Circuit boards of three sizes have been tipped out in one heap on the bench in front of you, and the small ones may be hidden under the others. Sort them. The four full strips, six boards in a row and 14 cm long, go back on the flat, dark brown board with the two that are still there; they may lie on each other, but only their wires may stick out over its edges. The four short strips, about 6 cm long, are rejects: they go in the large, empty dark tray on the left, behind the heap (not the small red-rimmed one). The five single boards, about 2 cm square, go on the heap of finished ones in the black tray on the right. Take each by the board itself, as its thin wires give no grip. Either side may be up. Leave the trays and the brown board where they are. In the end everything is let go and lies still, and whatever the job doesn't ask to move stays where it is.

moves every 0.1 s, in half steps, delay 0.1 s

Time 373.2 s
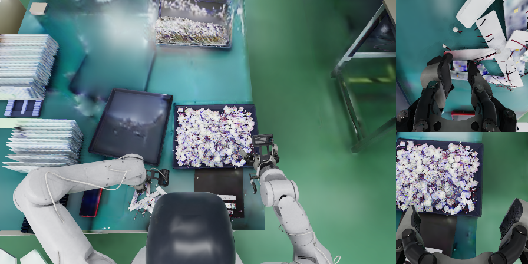C567 R554753340490557582599501511121e597765237 L438807313500600500498500400019e392687282

L500500500500500500490
L500500500500500500494
L500500500500500500494
L500494500500500500494
L500486500500500500504
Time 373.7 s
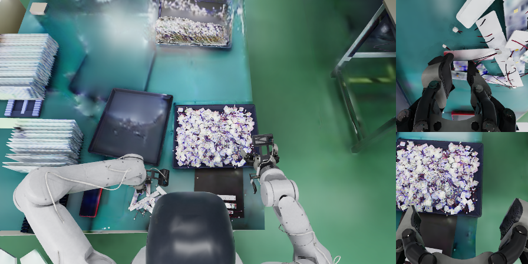C567 R554753340490557582599501511121e597765237 L438807313500600500498500400018e392687282

L500468500
L500456502
L501446504e480482478
L503440505e476482475
L505460505
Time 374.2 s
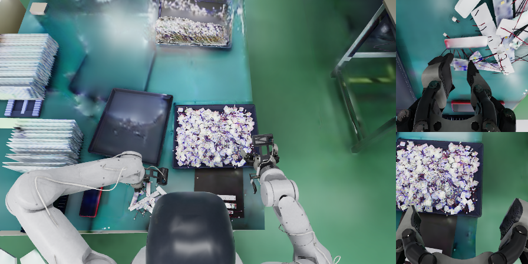C567 R554753340490557582599501511121e597765237 L438798312499600499498499400018e390684279

L503484505
hold
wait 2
L516486515504502499500
L533472531509502498500
L549474546511502496500
